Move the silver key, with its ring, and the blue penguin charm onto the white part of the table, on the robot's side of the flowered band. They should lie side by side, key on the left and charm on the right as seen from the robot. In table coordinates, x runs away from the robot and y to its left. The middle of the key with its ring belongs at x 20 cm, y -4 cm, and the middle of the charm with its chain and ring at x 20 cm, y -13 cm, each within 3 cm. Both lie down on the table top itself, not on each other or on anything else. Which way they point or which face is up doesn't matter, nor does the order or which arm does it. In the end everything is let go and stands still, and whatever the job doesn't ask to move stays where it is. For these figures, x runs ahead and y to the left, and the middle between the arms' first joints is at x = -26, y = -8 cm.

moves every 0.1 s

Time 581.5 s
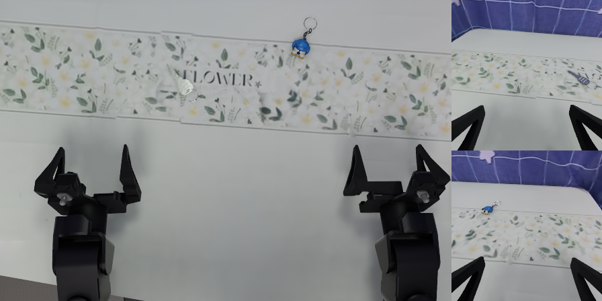C585 R567676268499536593600499501099e579675148 L449677268497535593600497504099e443675147

L509503507495500500495
L517506513489500500495
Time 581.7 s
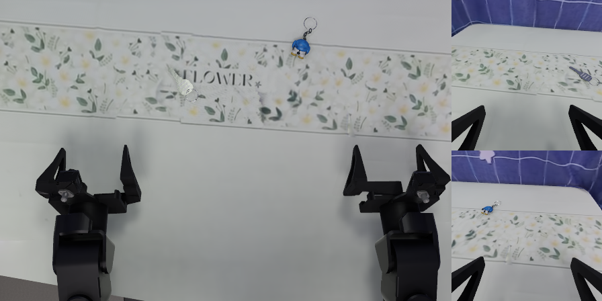C585 R567676268499536593600499501099e579675148 L450678268496541591600498505096e444675149

L533503526485501500487
L542506532481501500490
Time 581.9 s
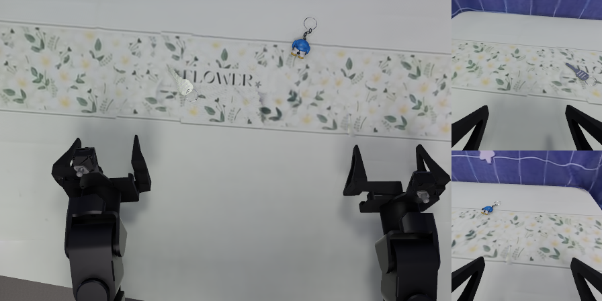C585 R567676268499536593600499501099e579675148 L456680273496553585600499505087e448676158

L545508535479501499485
L545510534478501499490
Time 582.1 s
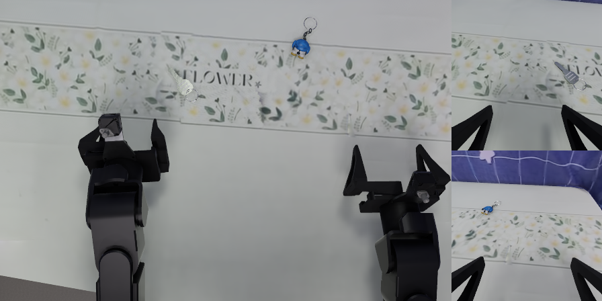C585 R567676268499536593600499501099e579675148 L464681280497566575600498506077e453675171

L543513533478501500484e516484564
L544514532477502500490e513479565
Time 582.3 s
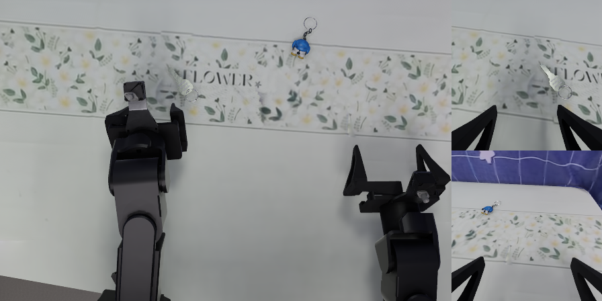C585 R567676268499536593600499501099e579675148 L473683286498577564600498506067e457671183

L537514528479503502488
L533512525482501501493
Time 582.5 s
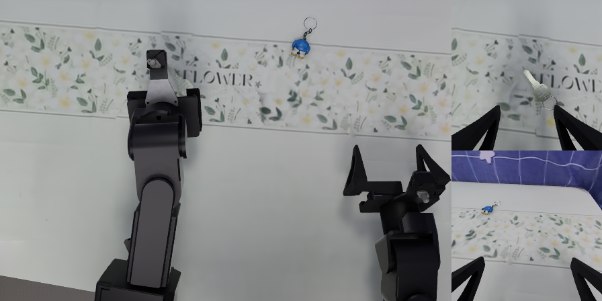C585 R567676268499536593600499501099e579675148 L480684292499585553600498505060e460667194

L524512515486501501493
L516511510490501501500e499484527
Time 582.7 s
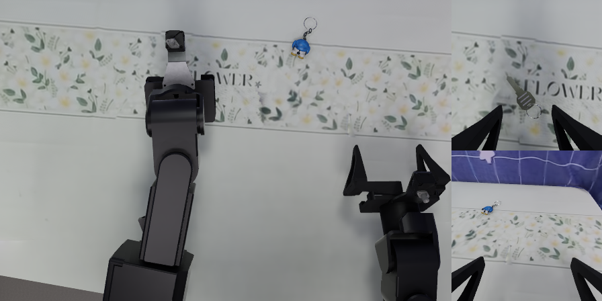C585 R567676268499536593600499501099e579675148 L486685295501589546600497504056e463663200

L505508504495500502500e492491515
L497505502498501504500
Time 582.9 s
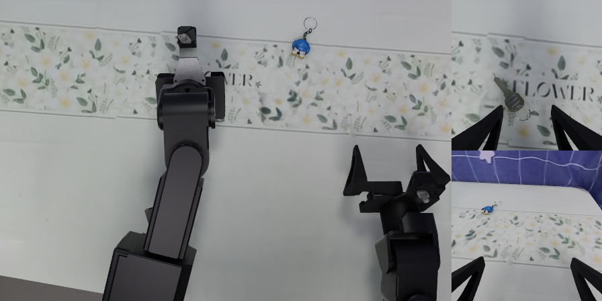C585 R567676268499536593600499501099e579675148 L488686296501590544600498503056e462662203

L492503500
L492503500
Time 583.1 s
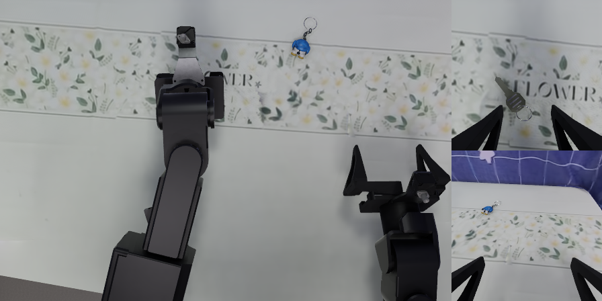C585 R567676268499536593600499501099e579675148 L488686296501590544600498503056e462662203

L493502500
L493502500
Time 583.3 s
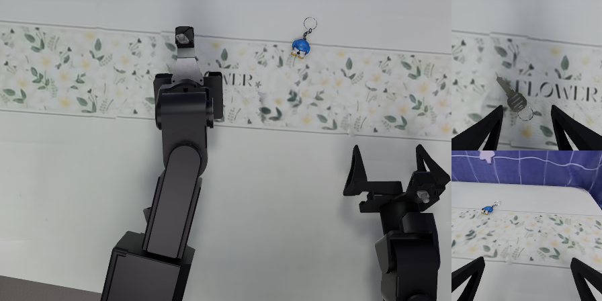C585 R567676268499536593600499501099e579675148 L487687296500590543600498503056e462662203

L495502501
L498501500
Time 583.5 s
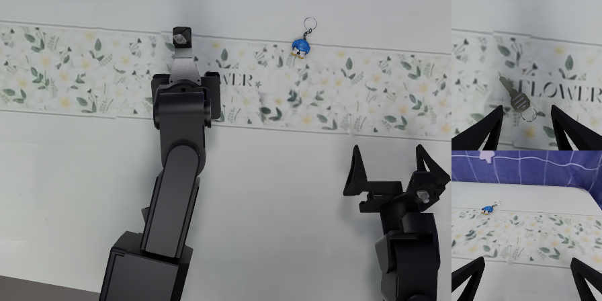C585 R567676268499536593600499501099e579675148 L486687296499590543600499504056e461662203

hold
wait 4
L497503501
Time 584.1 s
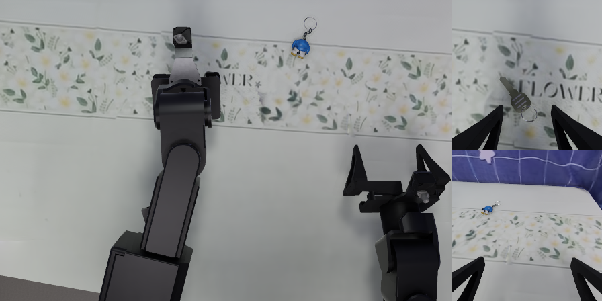C585 R567676268499536593600499501099e579675148 L486687296499590543600499504056e461662203

L495508502
L494512501
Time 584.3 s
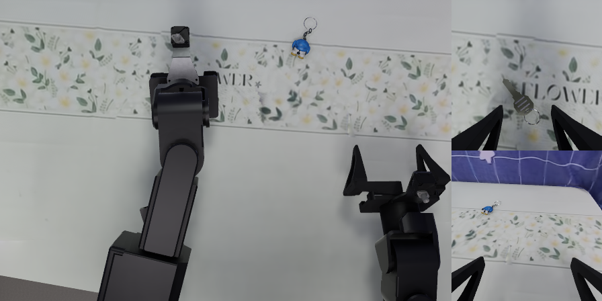C585 R567676268499536593600499501099e579675148 L485688297498590544600500504056e460662203

L494513499
L497509498e490499502
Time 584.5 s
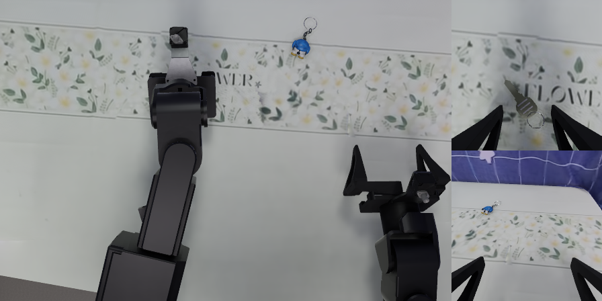C585 R567676268499536593600499501099e579675148 L484689297498590544600501504056e460662203

L499507497e491499502
L498504499
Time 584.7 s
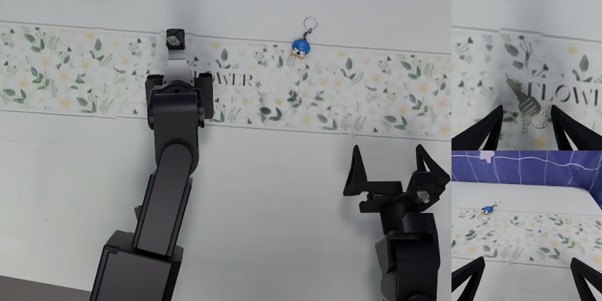C585 R567676268499536593600499501099e579675148 L483690296498590543600500504056e457661203

L503502499
L503501499
L503501499
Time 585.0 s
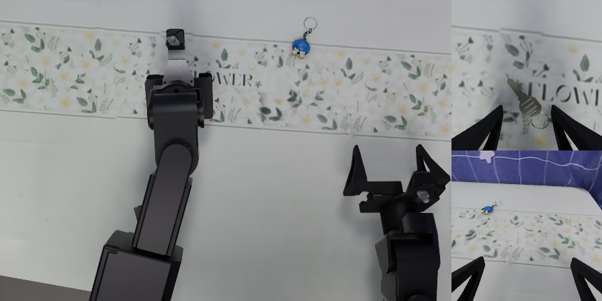C585 R567676268499536593600499501099e579675148 L483690296498590543600500504056e457661203

L503501499
L502501499
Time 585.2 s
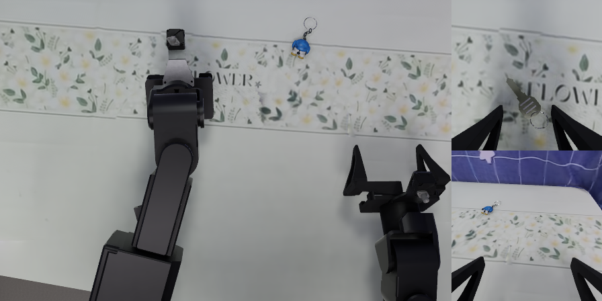C585 R567676268499536593600499501099e579675148 L483691296498590543600500504056e457661203

hold
L502502500
L503504500
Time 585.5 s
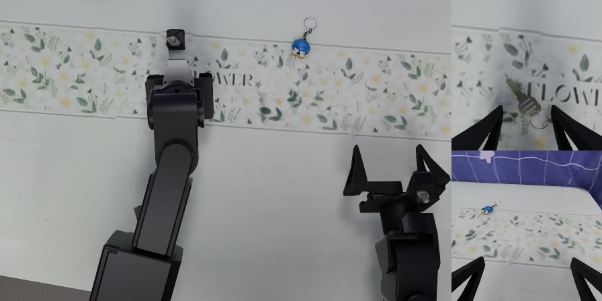C585 R567676268499536593600499501099e579675148 L483691296498590543600500504056e457661203

L502505500
L502504500
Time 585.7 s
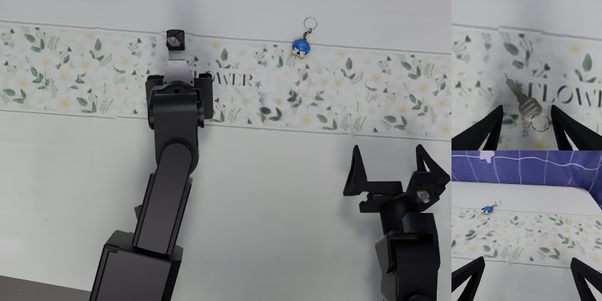C585 R567676268499536593600499501099e579675148 L483692296498590543600500504056e457661204

L502503500e492497504
L502503500e491496505
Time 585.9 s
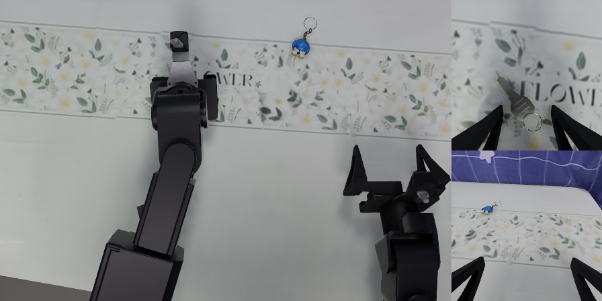C585 R567676268499536593600499501099e579675148 L486693296500590543600498504056e457661204

L497501501
L493502501
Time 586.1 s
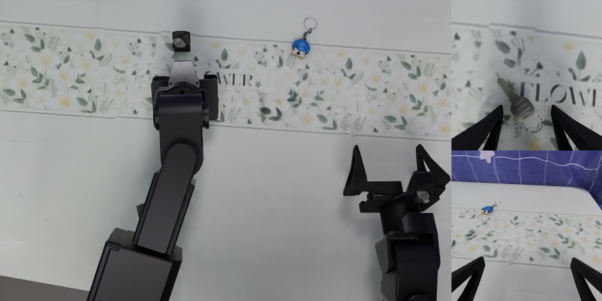C585 R567676268499536593600499501099e579675148 L485693296499590543600499503056e456661205

L497503501
L498504500
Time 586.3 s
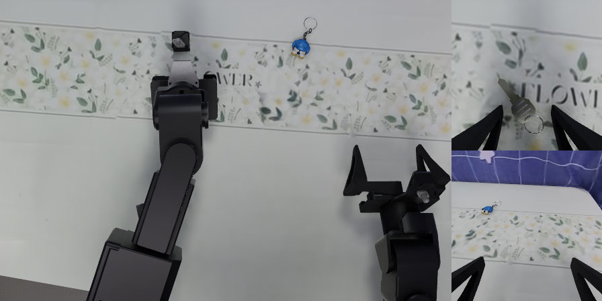C585 R567676268499536593600499501099e579675148 L485693296499590543600499503056e456661205

L500500500
L500500500
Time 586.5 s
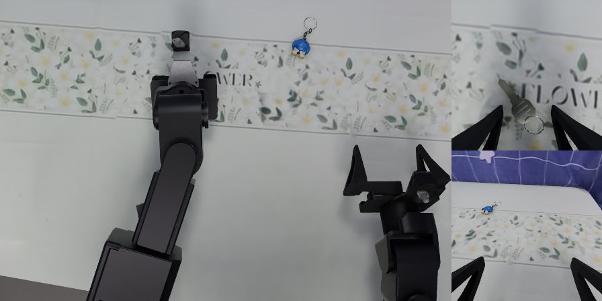C585 R567676268499536593600499501099e579675148 L485693297499590543600499504056e456661205

hold
hold
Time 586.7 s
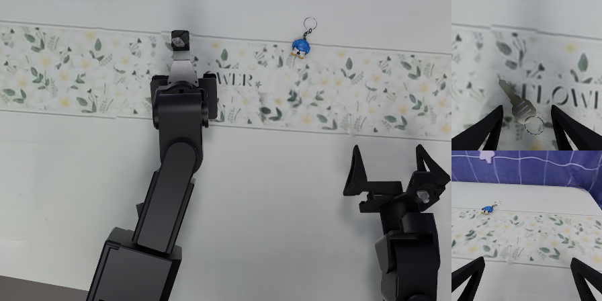C585 R567676268499536593600499501099e579675148 L485693297499590543600500504056e456660205

L500501500501500500495
L500502500501500500495
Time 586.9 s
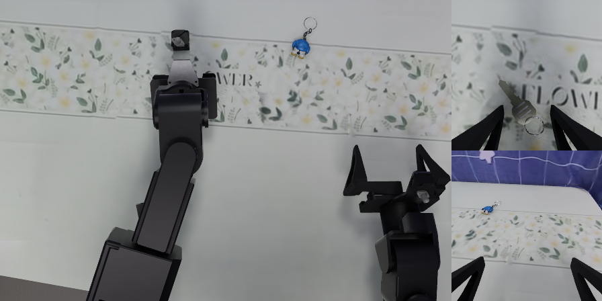C585 R567676268499536593600499501099e579675148 L485693297499590544600500504054e456660205

L500503499500500500494
L500503499500500500494
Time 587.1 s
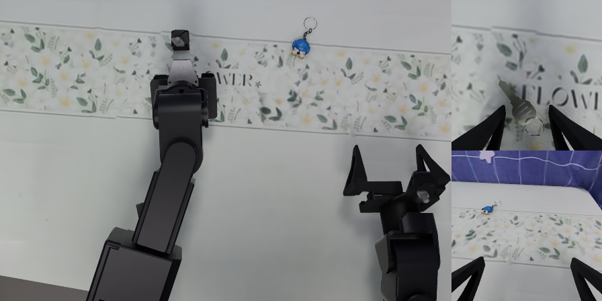C585 R567676268499536593600499501099e579675148 L485693297499590544600500504049e456660205

L500503499500500500494
L500502498499500500494
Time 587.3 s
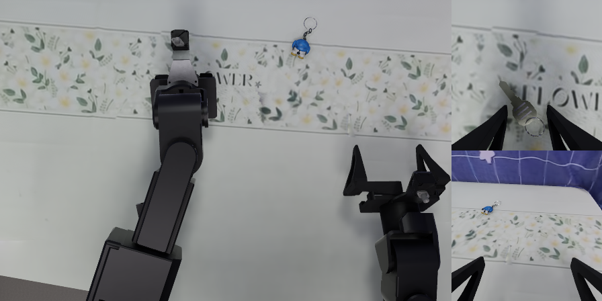C585 R567676268499536593600499501099e579675148 L485693297499590544600500504045e456660205

L499502498499500500494
L500502499500500500494
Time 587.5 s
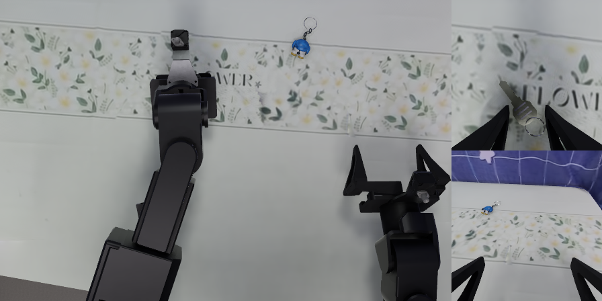C585 R567676268499536593600499501099e579675148 L485693297499590544600500504040e456660205

L501502499500500500494
L500501499500500500494
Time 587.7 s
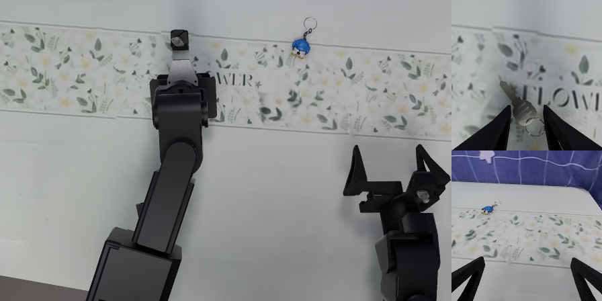C585 R567676268499536593600499501099e579675148 L485693297498590544600500504036e456660205

L499501499500500500494
L500501499500500500494
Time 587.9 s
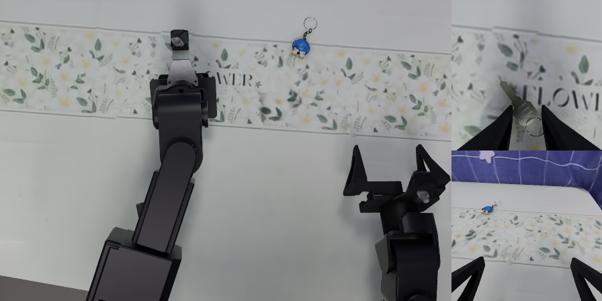C585 R567676268499536593600499501099e579675148 L485693297499590544600500504032e456660205

L500501499500500500494
L500501499500500500494
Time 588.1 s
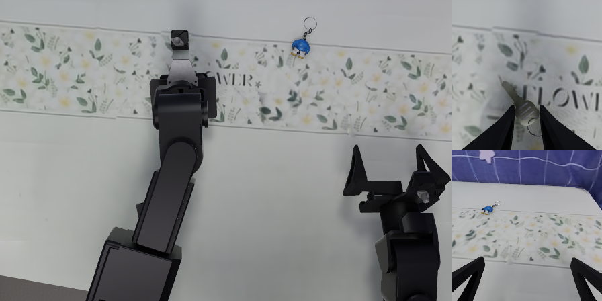C585 R567676268499536593600499501099e579675148 L485693297499590544600500504028e456660205

L500501499500500500494
L500501499500500500494
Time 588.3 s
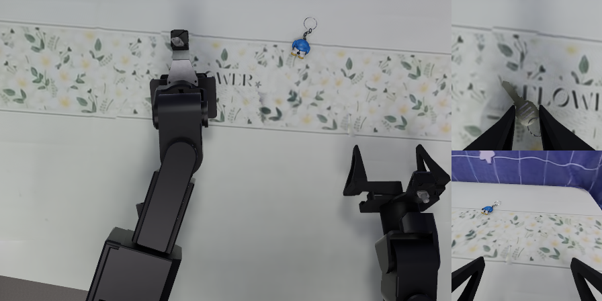C585 R567676268499536593600499501099e579675148 L485693297499590544600500504027e456660205

L500501499500500500495
L500501499500500500495
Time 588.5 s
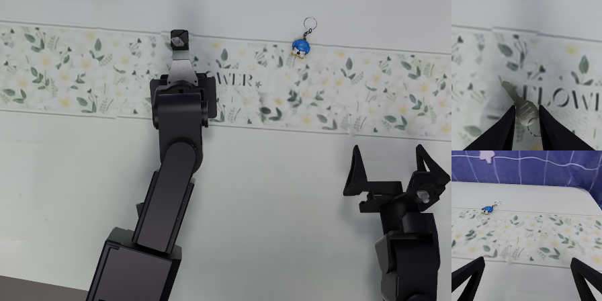C585 R567676268499536593600499501099e579675148 L485693297499590544600500504027e456660205

L500501499500500500507
hold
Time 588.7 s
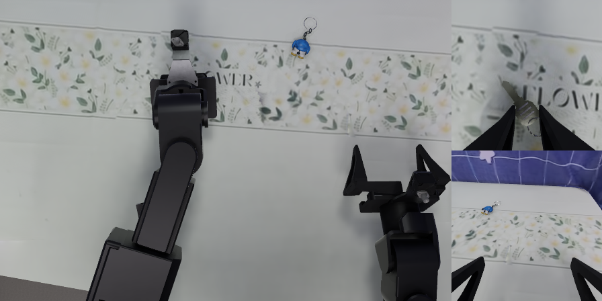C585 R567676268499536593600499501099e579675148 L485693297499590544600500504027e456660205

hold
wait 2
R493503511495502501500 L501493497499501500500
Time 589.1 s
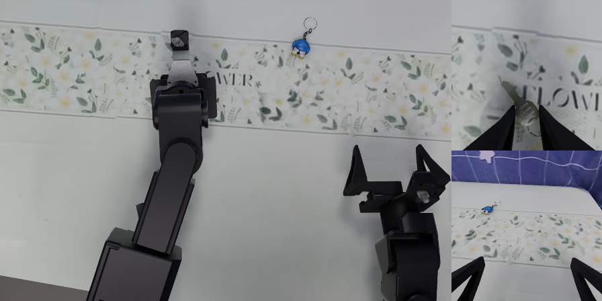C585 R567677268500538593600499500099e579675149 L485693297499590544600499504027e456661205

R486505523489503501500 L502485495499502500500
R472502543485504503490 L504480488501506500500
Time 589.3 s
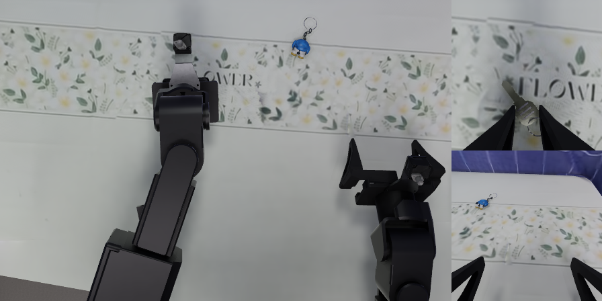C585 R566679271502545589600499498099e577675153 L486693295500591541600499503027e456661204

R465503553482505504490 L504473484503508500500
R461506557480505505488 L505472476504511500500e477505489
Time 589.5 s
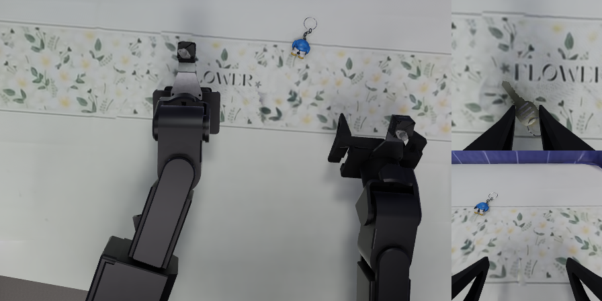C585 R558679283506560580600501492087e568675171 L488689289503592540600499495027e453663201

R462511556478505504494 L510475471504514500500e474505487
R463513555477505503490e479472582 L509484467504516501500
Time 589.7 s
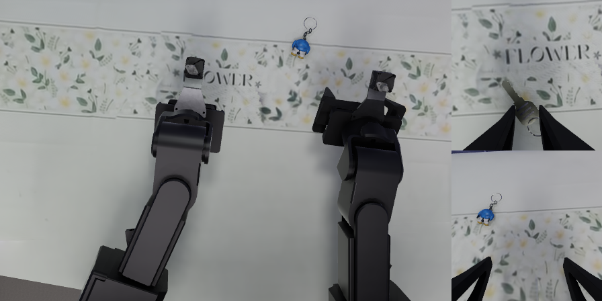C585 R554680291508569572599502488082e563672183 L489687284505591540599500487027e449664199

R462514554477505503493e483462582 L512491465502515499500
R468513547480503501491 L510499469502513499500
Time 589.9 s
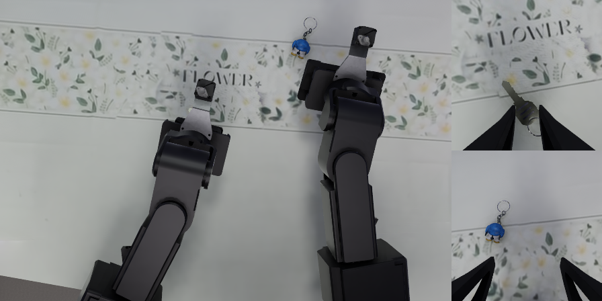C585 R546682304509581558598502482074e559663203 L492687274511591539597499474027e445666193

R470514539481503502495 L508503475503511499500
R477515525484502502495 L504506482502508500500
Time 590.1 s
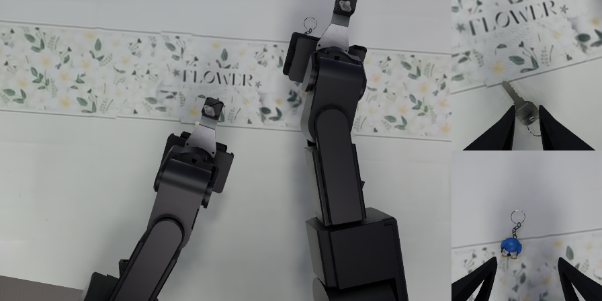C585 R540683311509587549598501480069e555655213 L494689269514591539594499467027e443668189

R485512517488502501500 L504507487501506500500e486499495
R494510506493502501500e503483518 L502505494501504500500e488497500
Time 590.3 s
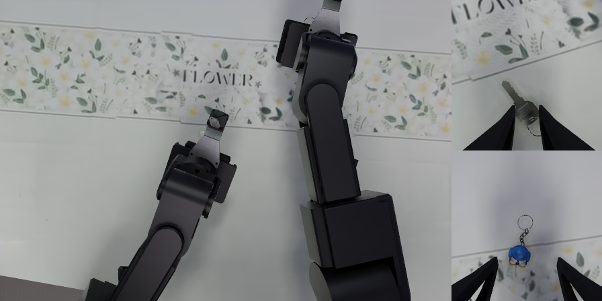C585 R537685314509590543597501478068e553650219 L495692266516591538593499463027e441668187

R496507500497500501500e508492508 L499502499502503501500
R500502500500498497500 L500499501
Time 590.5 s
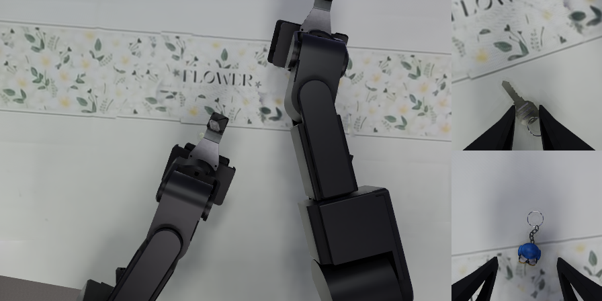C585 R535686314507591542598502479068e554649220 L495692266516591538593499462027e440668187

R507501501 L500497501
R505501500 L500496503
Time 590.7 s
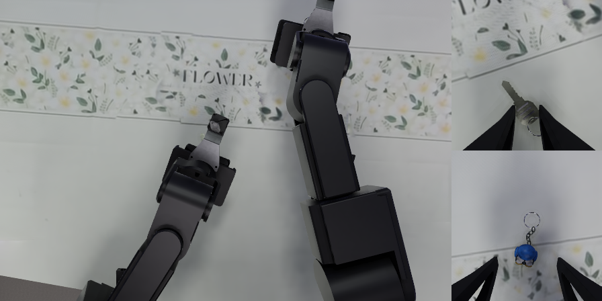C585 R536686314509590542598501479068e555649220 L495693265516591538593499462027e440668187

R503501500 L500496503
R502501500 L499496503
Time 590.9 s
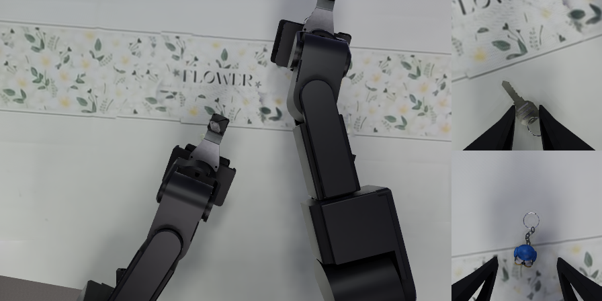C585 R536686314509590542598500479068e555649220 L495693265516591538593499462027e440668187

R502501500 L500496503
L499496503
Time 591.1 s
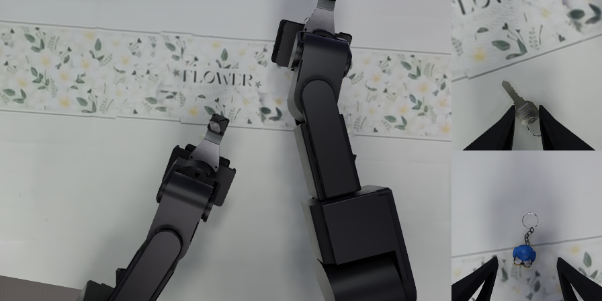C585 R536686314509590542598500479068e555649220 L495693265517591538593499462027e440668187

L499496503
L499497502
L500497502
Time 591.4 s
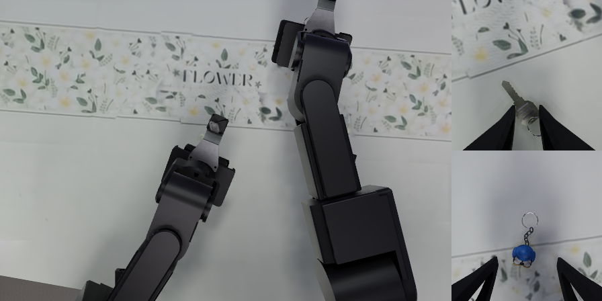C585 R537686314509590542598500479068e555649220 L495693265516591538592499462027e439668187

L501497502
L501498502
L501498502
L500498501
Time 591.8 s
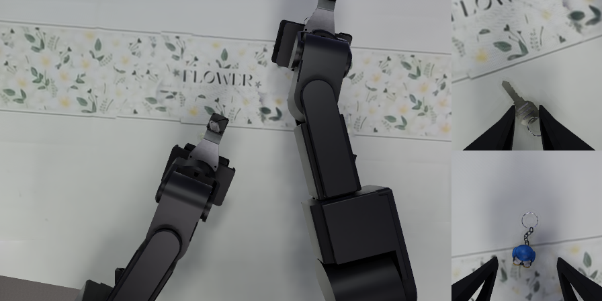C585 R537686314509590542598500479068e555649220 L495692266517591538592499462027e439668187

hold
hold
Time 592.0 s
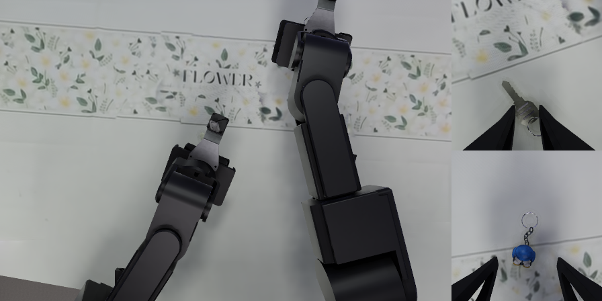C585 R537686314509590542598500479068e555649220 L495692266517591539592499462027e439668187

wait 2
L500503500
L500505500
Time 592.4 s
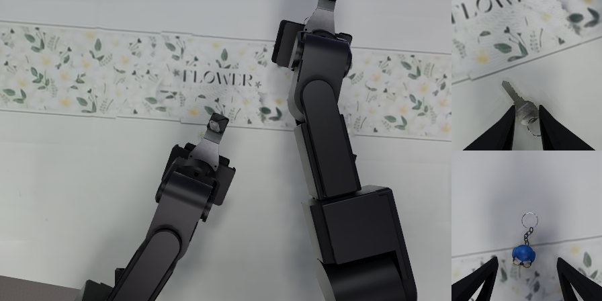C585 R537686314509590542598500479068e555649220 L495692266517590539592499462027e439668187

L500507499
L500509498
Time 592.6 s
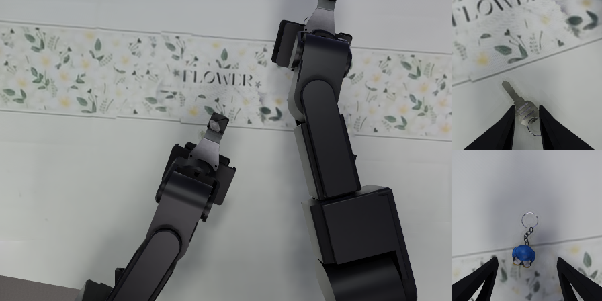C585 R537686314509590542598500479068e555649221 L495692266517590540592499462027e439668187

Re507497503 L500510498
Re508496504 L500512497e495498501
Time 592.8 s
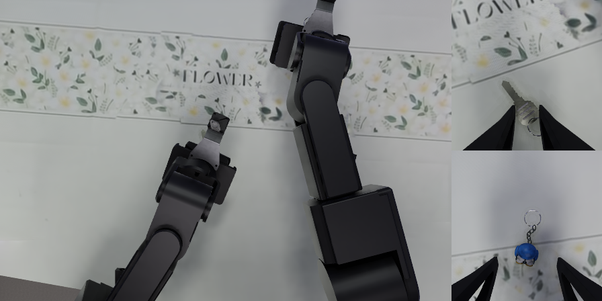C585 R536687313508591541598501479068e556649221 L496692266518589541592499461027e439668187

R504497502 L499514497e494498502
R501497502 L495513498
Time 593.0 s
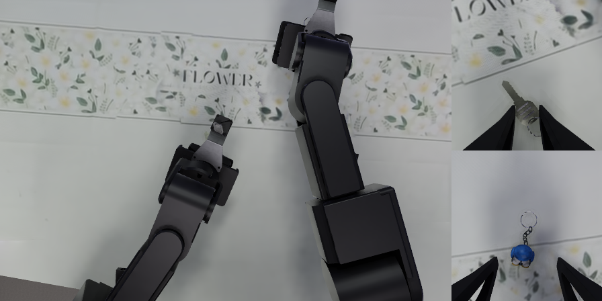C585 R537686314509591541598500479068e557648221 L497693266519589541592499461027e438667187

R500500500 L500500500500500500500
R500500500
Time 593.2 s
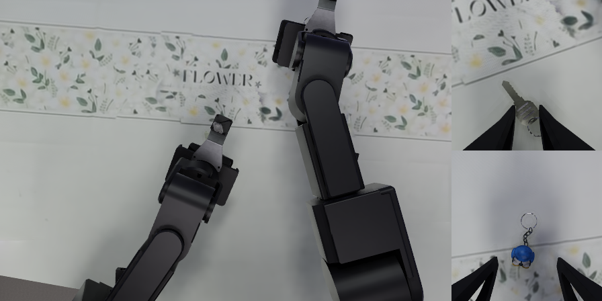C585 R537686314509590542598500479068e557648221 L497693266519589541592499461027e438667188

hold
L499502500
R499503500500503500500 L499502500499500500516
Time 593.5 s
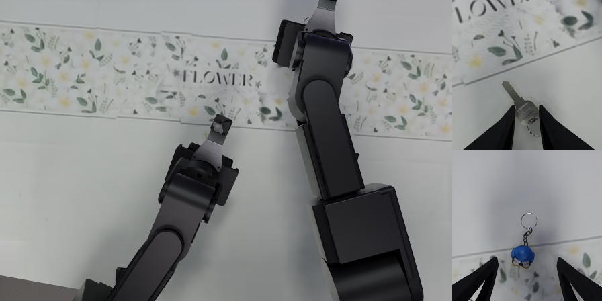C585 R537686314510590542597500478068e557648221 L497693266519589541592498461029e438667188

R498505500500506500500 L500500500500500500516
R494506499499506500500 L499496501500500501511
